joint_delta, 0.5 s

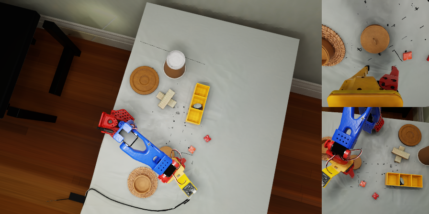R joints 25 6 16 57 83, 209 -93 48, 17 -8 -98, 57 82 4, 47. Camera 136 -7 800, -4 13 -99, 97 26 0

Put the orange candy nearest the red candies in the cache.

R403634333615458493
